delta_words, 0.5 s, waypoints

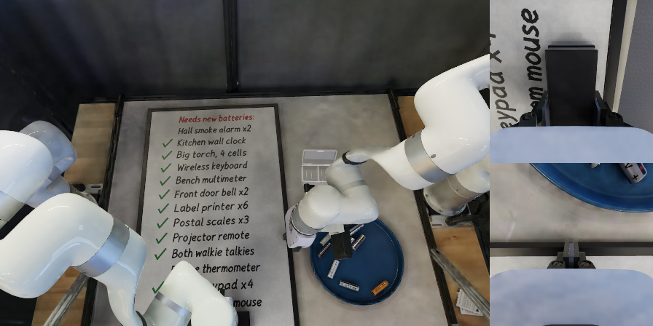R 113 953 229, -15 99 -1, 4 0 -100, 0. L -60 945 15, 0 100 0, 5 0 -100, 43. Camera 979, -1 90 43, 100 1 0

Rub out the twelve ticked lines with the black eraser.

R tipaway 0 L left 123 near 4 cw 1 close 4
